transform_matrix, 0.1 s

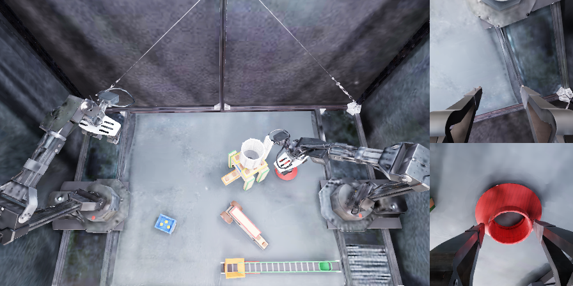R 145 -257 36, 0 0 -100, 52 -86 0, 58. L 187 400 235, 0 0 -100, 34 94 0, 55. Camera -188 18 1056, 40 2 -92, 0 -100 -2
right matrix: 0.855 0.518 -0.005 0.145 0.518 -0.855 0.002 -0.257 -0.003 -0.004 -1.000 0.036; gripper: 0.058
left matrix: -0.940 0.341 -0.004 0.187 0.341 0.940 0.002 0.400 0.004 0.000 -1.000 0.235; gripper: 0.055

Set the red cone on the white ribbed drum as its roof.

right matrix: 0.856 0.517 -0.006 0.145 0.517 -0.856 0.004 -0.257 -0.003 -0.006 -1.000 0.036; gripper: 0.017
left matrix: -0.940 0.341 -0.003 0.187 0.341 0.940 0.001 0.400 0.003 0.000 -1.000 0.235
